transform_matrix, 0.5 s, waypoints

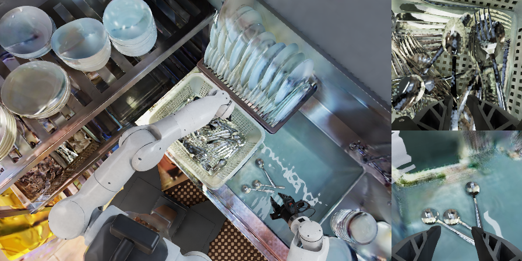R 353 -427 181, 38 45 -81, 77 -64 0, 37. L 529 7 245, 3 17 -99, 99 -13 1, 17. Camera 233 -88 1367, 19 9 -98, 45 -89 0
right matrix: 0.519 0.768 0.376 0.353 0.620 -0.640 0.454 -0.427 0.589 -0.003 -0.808 0.181; gripper: 0.037
left matrix: 0.131 0.991 0.030 0.529 0.977 -0.135 0.167 0.007 0.170 0.008 -0.985 0.245; gripper: 0.017

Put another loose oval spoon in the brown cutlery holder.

right matrix: 0.517 0.769 0.376 0.353 0.620 -0.640 0.455 -0.426 0.590 -0.002 -0.808 0.181
left matrix: 0.156 0.988 0.012 0.527 0.978 -0.156 0.137 0.049 0.137 -0.010 -0.991 0.200; gripper: 0.015
